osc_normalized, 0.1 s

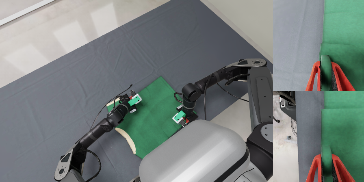R 168 -240 47, -40 16 -90, 92 2 -40, 11. L 448 -68 42, 31 -64 -70, -93 -5 -37, 12. Camera 218 67 926, 27 -19 -94, -58 -82 0

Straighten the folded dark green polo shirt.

[-0.026, 0.007, 0.000, 0.001, 0.005, -0.030, 1.00, -0.002, -0.037, 0.000, 0.001, -0.013, -0.032, 1.00]
